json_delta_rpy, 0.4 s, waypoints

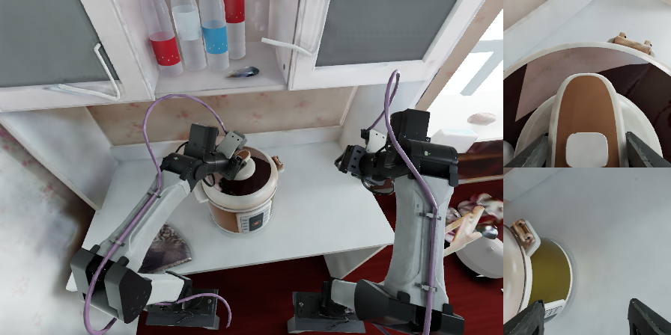R 284 -240 364, 60 20 -78, -16 -92 -36, 50. L 353 66 297, 61 -50 -61, -63 -78 0, 42. Camera -103 9 823, 63 2 -78, 3 -100 0

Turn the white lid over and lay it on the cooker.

{"right": {"position": {"x": -0.1, "y": -0.2, "z": -0.1}, "rotation": {"roll": -0.1, "pitch": 0.0, "yaw": -0.1}, "grip": 0.55}, "left": {"position": {"x": -0.3, "y": -0.7, "z": -4.9}, "rotation": {"roll": -0.9, "pitch": 0.5, "yaw": -0.3}, "grip": 0.00}}
